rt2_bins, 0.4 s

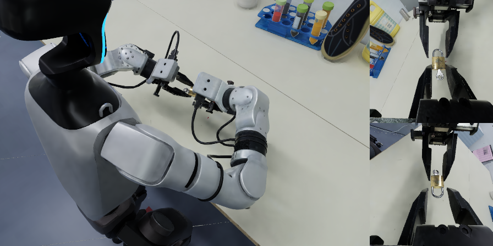R 286 -3 94, 3 84 -54, 81 29 50, 32. L 274 31 93, 51 -70 -51, -84 -28 -45, 23. Camera -121 -357 669, 43 44 -79, 71 -70 0

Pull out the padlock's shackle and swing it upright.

0 128 129 128 128 127 127 173 128 128 128 128 128 128 255
